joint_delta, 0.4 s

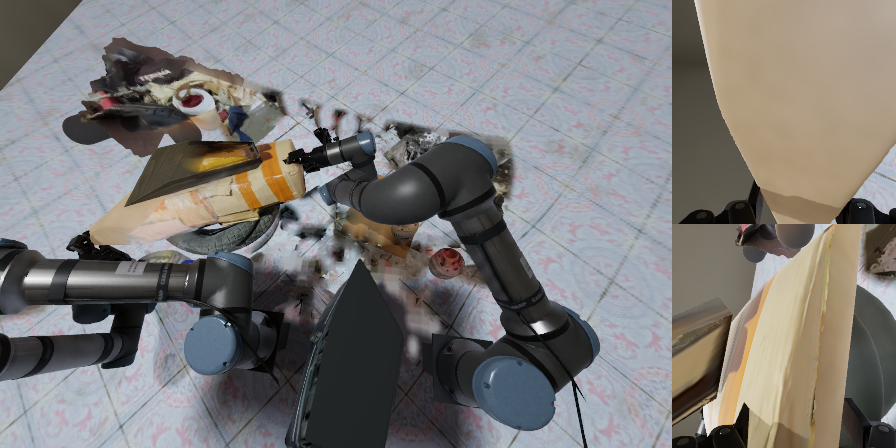R joints -50 -157 -73 17 145 51, 584 296 299, -14 94 -31, 23 -27 -93, 69. L joints 11 -147 -117 60 33 111, 242 927 298, 73 64 -23, -17 -15 -97, 53. Camera 84 5 1017, 37 11 -92, 12 -99 -7

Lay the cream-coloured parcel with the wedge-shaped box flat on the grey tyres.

R513461587451508495459 L506487526496512491462
